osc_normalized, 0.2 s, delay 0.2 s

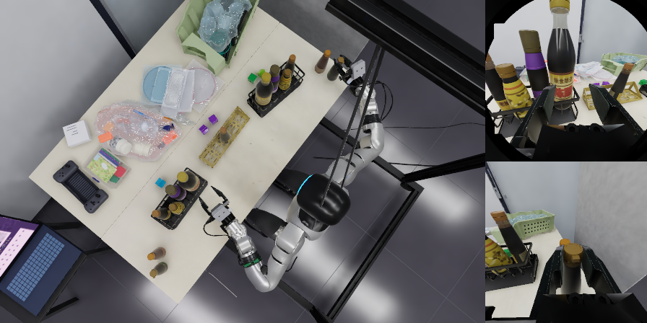R 242 -508 173, 94 -34 -6, -34 -94 1, 24. L 312 191 166, 98 -20 -2, -20 -98 4, 53. Camera 157 174 1410, 10 -12 -99, -78 -62 0

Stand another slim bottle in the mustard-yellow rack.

[0.002, 0.007, 0.001, 0.000, 0.000, 0.000, 1.00, -0.041, 0.180, -0.004, 0.002, -0.003, 0.123, -0.32]
